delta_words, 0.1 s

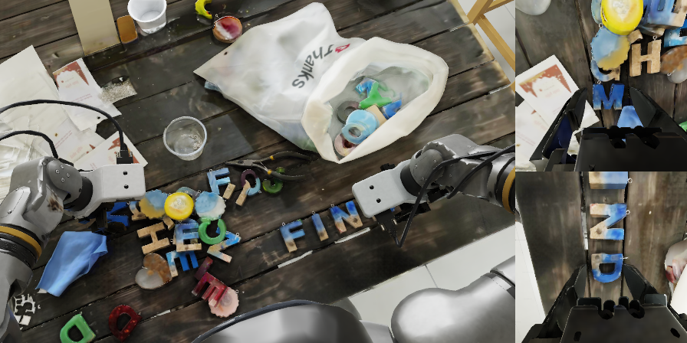R 198 687 172, -21 97 -9, -36 1 93, 51. L -217 675 163, 25 97 4, 20 -2 -98, 60. Camera 701, 0 95 32, 100 0 0

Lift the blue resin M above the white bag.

R close 1 L left 2 down 10 near 2 tipleft 1 open 1
